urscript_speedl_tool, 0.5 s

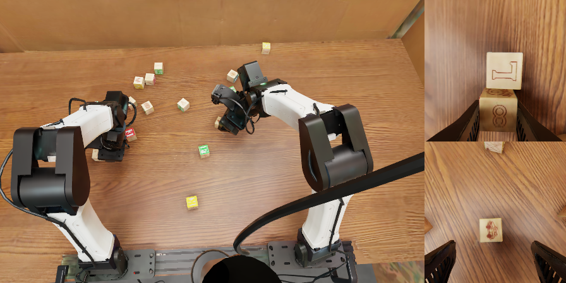R 51 754 427, -43 88 21, 46 1 89, 80. L -311 791 316, -33 94 -5, -6 4 100, 30. Camera 815, 1 91 42, 100 -1 0

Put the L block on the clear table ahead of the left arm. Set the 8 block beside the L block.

speedl(in_tool([-0.002, 0.001, 0.003, 0.00, 0.00, 0.01]), a=5) # right
rq_move(50) # right
speedl(in_tool([0.001, -0.002, 0.007, 0.01, 0.00, 0.00]), a=5) # left
rq_move(255) # left
